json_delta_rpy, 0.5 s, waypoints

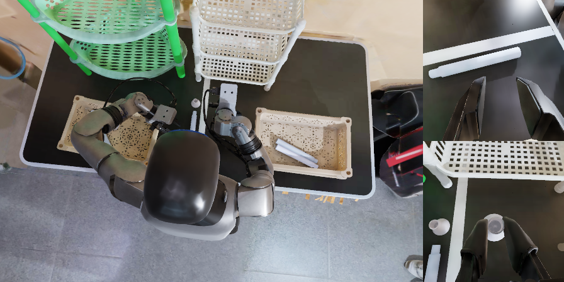R 326 -58 98, 76 4 -65, 2 -100 -3, 17. L 213 98 66, -25 -68 -69, -95 30 5, 33. Camera -27 -35 920, 24 1 -97, 10 -99 2

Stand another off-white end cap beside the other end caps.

{"right": {"position": {"x": 14.3, "y": 43.6, "z": -46.1}, "rotation": {"roll": -2.2, "pitch": 4.1, "yaw": -1.3}, "grip": 0.00}, "left": {"position": {"x": 0.7, "y": 40.4, "z": 8.6}, "rotation": {"roll": -10.9, "pitch": 3.7, "yaw": 42.7}, "grip": 0.47}}
